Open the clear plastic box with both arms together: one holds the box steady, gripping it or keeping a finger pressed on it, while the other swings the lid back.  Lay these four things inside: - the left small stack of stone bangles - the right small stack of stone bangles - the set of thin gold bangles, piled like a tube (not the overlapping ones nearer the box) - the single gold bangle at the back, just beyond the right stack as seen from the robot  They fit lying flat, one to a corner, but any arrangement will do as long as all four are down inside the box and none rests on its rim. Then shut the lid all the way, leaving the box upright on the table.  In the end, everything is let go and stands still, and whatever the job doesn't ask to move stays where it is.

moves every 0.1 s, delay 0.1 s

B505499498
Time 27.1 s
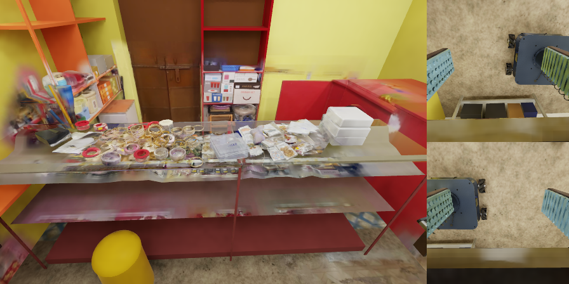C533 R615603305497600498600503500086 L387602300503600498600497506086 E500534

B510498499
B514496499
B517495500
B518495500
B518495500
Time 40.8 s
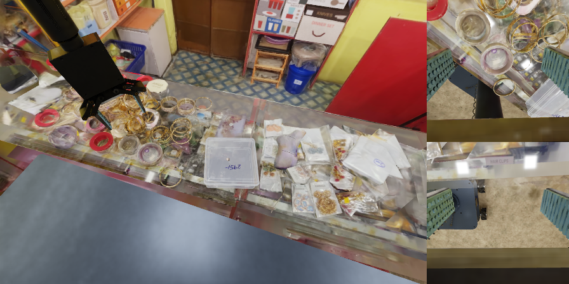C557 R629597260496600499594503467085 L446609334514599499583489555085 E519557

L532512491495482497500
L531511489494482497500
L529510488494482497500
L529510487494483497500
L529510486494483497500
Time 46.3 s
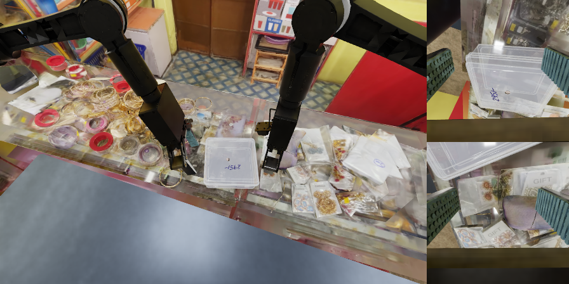C557 R540622313509600497536500593068 L490624312534593484503516599085 E519557

R499504500500500500492 L507510501
R500506500500500500507 L504507500
R500509500 L502506500
R500510500 L500506500
R501509500 L500505500
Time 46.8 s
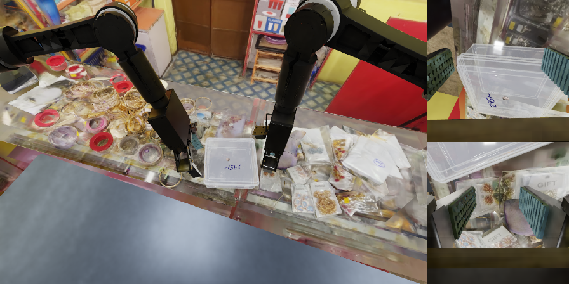C557 R539626313510599497535500594047 L492628313534593483503516599085 E519557

R501508499 L500504500
R500507499 L501504500
R500506500 L501504500
R501505500 L500503500
R501505500 L500503500
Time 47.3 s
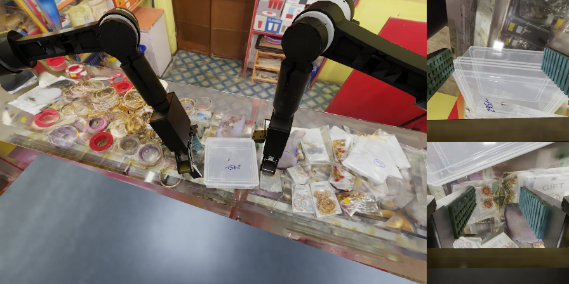C557 R539629313510599497535500594047 L493630313534593484503517599085 E519557

R500505500 L500503500
R500504500 L500502500
R500503500 L500502500
R500503500 L500502500
R501503500 L500502500
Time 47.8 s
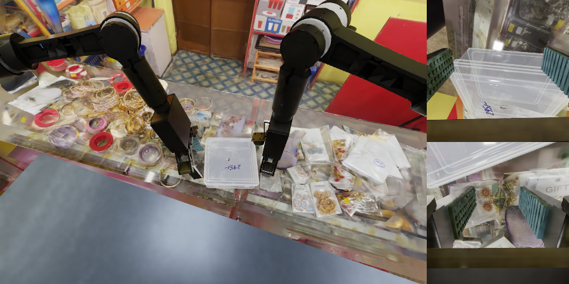C557 R539632313510599497535500594047 L493632313534593484502517599085 E519557

R501503500 L500502500
R500503500
R500502500 L500501501
R500502500 L501501501
R500503500 L501501500
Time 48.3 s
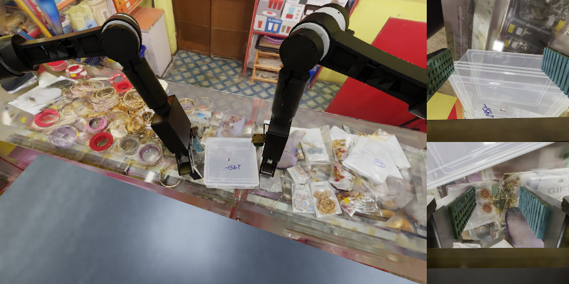C557 R540633313510599497535500594047 L493632313534593483502517599085 E519557

R500503499 L500502500
R500502499
R501502500 L500501500
R500503500 L500501500
R500503500 L500502500
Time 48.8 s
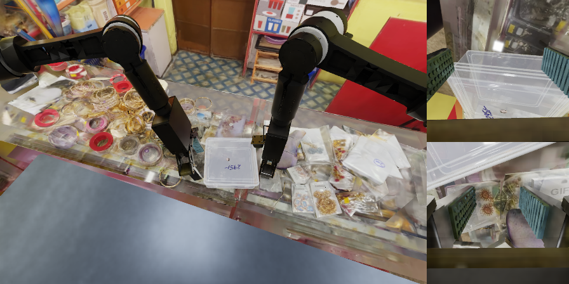C557 R540634313510599497535500594047 L493633313534593483502517599085 E519557

hold
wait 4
L501500500
R499500500 L502500500501501499500
R498500500 L502500499
R498500500 L502500500
